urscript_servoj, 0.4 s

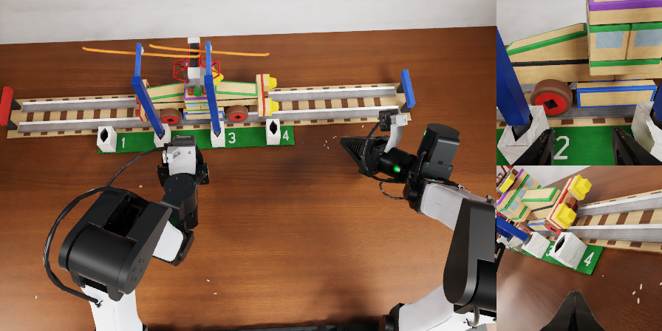R joints -14 101 40 21 -59 5, 394 -199 105, 60 73 -33, 44 -65 -62, 0. L joints -23 115 27 75 -25 -2, 416 149 79, 98 4 -21, 3 -100 -4, 40. Camera 29 22 899, 37 -1 -93, -4 -100 0
servoj([-0.2478, 1.7604, 0.6983, 0.3717, -1.0216, 0.0949]) # right
rq_move(255) # right
servoj([-0.4046, 2.0142, 0.4742, 1.3113, -0.4350, -0.0409]) # left
rq_move(147) # left

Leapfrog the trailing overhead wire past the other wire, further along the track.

servoj([-0.1779, 1.9887, 0.4056, 1.3231, -0.1769, -0.0044]) # left
rq_move(145) # left
